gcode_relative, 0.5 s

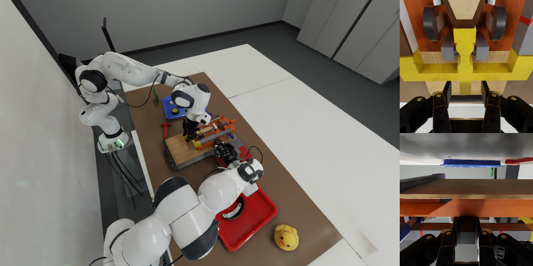R 587 -63 123, -2 100 0, -100 -2 -1, 25. L 419 28 157, -33 -1 -94, 2 -100 1, 47. Camera 245 -528 951, 26 55 -79, 90 -43 0

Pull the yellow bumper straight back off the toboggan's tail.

T1 G91 G1 X0.5 Y0.0 Z0.0 A0.0 B0.0 C0.0 S0.0
T2 G91 G1 X-0.1 Y0.5 Z0.4 A-0.1 B0.2 C0.1 S0.0
